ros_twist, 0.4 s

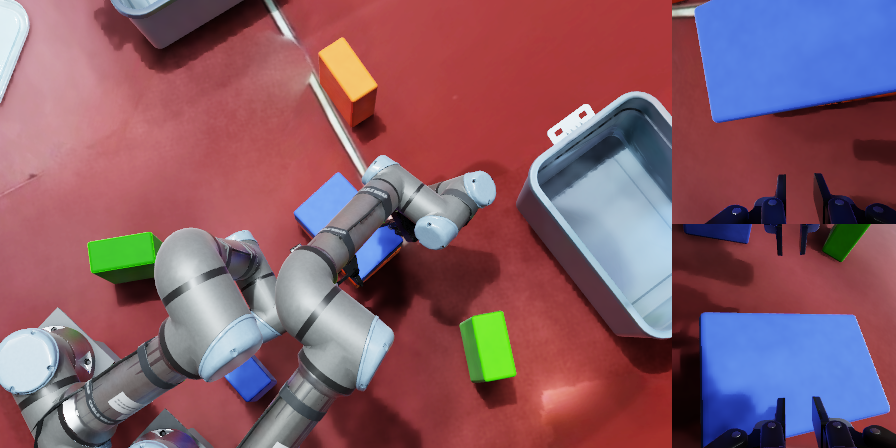R 685 -115 206, -47 42 -78, 25 91 34, 24. L 498 -62 202, 16 31 -94, -25 -91 -34, 24. Camera 329 -302 2411, 13 11 -99, 67 -74 0

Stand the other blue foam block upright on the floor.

right_twist: {linear: {x: 0.032, y: 0.009, z: 0.001}, angular: {x: 0.08, y: -0.10, z: 0.07}}
right_gripper: {position: 0.024}
left_twist: {linear: {x: 0.015, y: -0.007, z: 0.006}, angular: {x: 0.07, y: -0.09, z: 0.06}}
left_gripper: {position: 0.024}
